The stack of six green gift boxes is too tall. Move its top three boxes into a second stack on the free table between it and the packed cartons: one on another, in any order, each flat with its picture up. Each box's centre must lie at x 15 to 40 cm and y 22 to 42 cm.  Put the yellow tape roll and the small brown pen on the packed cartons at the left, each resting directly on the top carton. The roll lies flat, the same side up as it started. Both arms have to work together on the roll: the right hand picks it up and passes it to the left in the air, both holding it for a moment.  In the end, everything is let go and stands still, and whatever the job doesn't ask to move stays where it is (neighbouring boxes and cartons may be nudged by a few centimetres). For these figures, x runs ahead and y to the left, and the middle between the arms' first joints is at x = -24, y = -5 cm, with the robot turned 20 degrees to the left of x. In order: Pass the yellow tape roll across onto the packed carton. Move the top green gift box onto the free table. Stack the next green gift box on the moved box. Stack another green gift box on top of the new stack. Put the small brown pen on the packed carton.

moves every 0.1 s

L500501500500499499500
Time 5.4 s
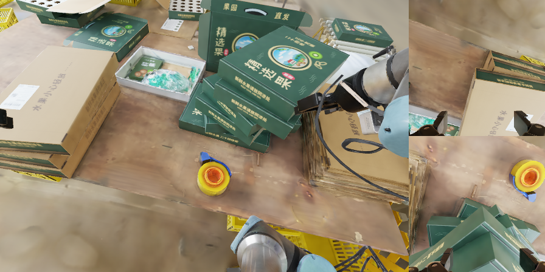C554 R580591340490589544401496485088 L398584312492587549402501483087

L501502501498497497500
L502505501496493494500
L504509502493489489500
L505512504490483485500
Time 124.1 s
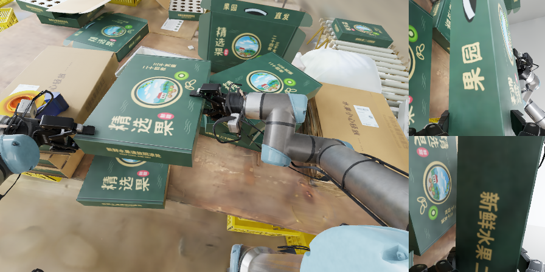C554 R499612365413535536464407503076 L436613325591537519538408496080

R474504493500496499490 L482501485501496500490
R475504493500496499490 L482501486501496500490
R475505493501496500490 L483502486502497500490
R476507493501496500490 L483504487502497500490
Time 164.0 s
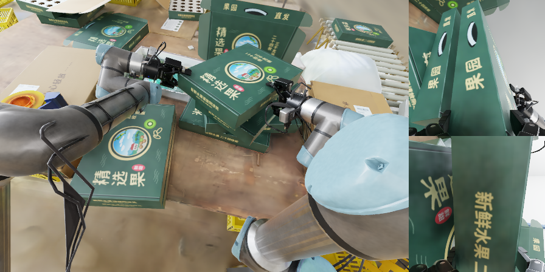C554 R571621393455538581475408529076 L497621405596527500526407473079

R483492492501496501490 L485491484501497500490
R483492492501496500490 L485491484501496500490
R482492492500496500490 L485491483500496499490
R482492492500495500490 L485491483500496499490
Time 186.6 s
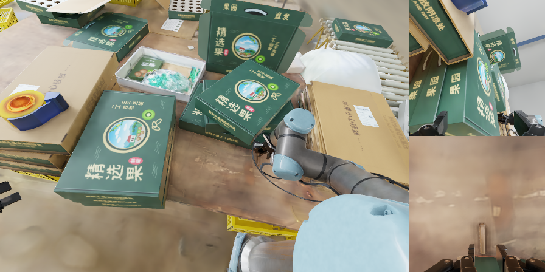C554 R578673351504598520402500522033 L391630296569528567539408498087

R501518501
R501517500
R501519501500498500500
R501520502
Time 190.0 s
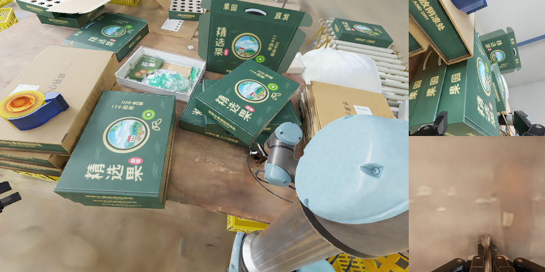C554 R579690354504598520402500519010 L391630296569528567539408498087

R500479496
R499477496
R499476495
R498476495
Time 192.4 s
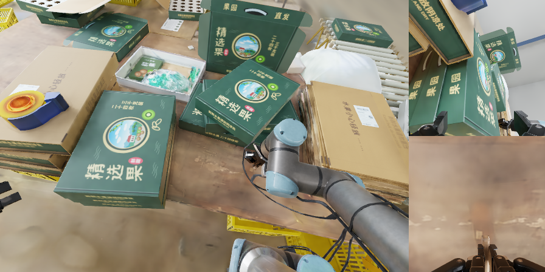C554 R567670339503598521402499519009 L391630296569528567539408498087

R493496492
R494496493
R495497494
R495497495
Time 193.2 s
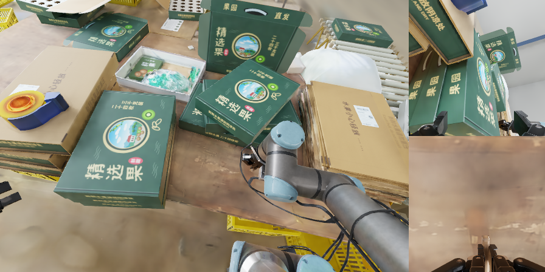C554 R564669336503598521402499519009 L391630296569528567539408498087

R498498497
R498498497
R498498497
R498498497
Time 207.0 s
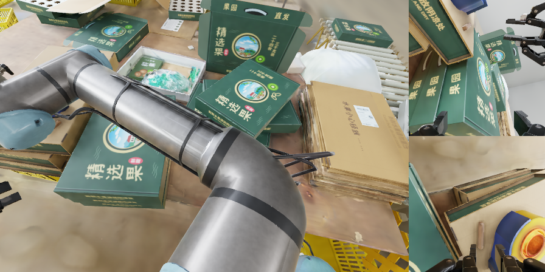C554 R389613339473589537414461532029 L391630296569528567539408498087

done
